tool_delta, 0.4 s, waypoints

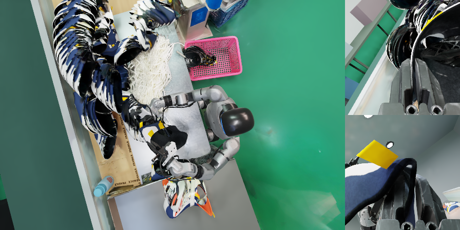R -139 971 -57, -13 -68 -72, -71 57 -41, 11. L -110 936 -89, -75 15 64, 60 56 57, 5. Camera 1322, 0 100 4, 100 0 0

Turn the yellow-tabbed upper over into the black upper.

R505490506504501498489 L509498497500503500495
